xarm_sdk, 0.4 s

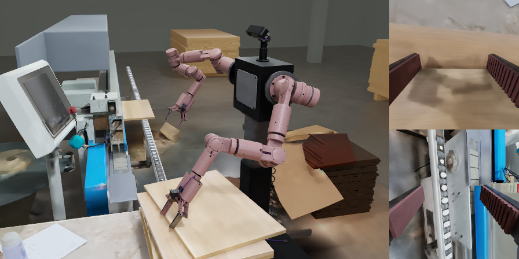R 354 -329 202, 65 19 -74, 76 -15 63, 72. L 642 575 155, 59 5 -81, 9 -100 0, 81. Camera 935 1679 923, -32 -88 -34, -94 34 0
right.set_servo_cartesian([353.7, -328.9, 202.0, 139.6, -14.1, 90.6])
right.set_gripper_position(753)
left.set_servo_cartesian([642.4, 575.2, 155.2, 179.7, -36.2, 5.3])
left.set_gripper_position(850)

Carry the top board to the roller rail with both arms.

right.set_servo_cartesian([346.5, -309.6, 197.4, 135.4, -12.0, 98.3])
right.set_gripper_position(746)
left.set_servo_cartesian([620.7, 577.6, 154.2, 179.7, -35.6, 6.3])
